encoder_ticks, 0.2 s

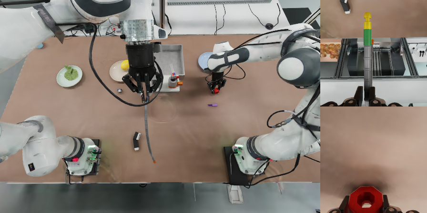R joints 13 29 4 -119 -1 117 3, 407 -396 22, -51 -15 -85, 29 -96 0, 43. L joints -68 -2 12 -92 -35 71 -61, 132 71 519, -65 -3 -76, 1 -100 3, 9. Camera -54 20 937, 35 1 -94, -1 -100 -1
2196,2377,2094,693,2031,3381,2082,43,1273,2028,2190,1002,1652,2855,1356,9

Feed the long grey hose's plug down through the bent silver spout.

2196,2377,2094,692,2031,3381,2082,3,1287,2108,2200,1080,1649,2831,1370,0
